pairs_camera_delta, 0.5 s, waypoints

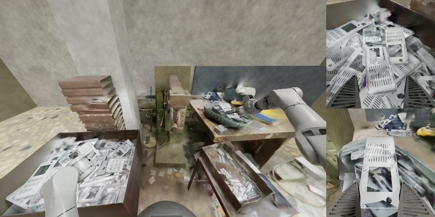R 604 46 818, 1 27 96, 100 7 -3, 99. L -500 387 610, -52 46 72, 55 -45 70, 114. Base. Camera 1405, 0 -86 -50

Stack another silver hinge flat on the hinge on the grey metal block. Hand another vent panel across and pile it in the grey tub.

R: position x=-1 y=-22 z=-30 rotation rx=+0.5 ry=-0.3 rz=+0.0 grip=+15 | L: position x=+0 y=+0 z=+0 grip=+2 | base forward=+0 left=+0 turn_left=+0.0
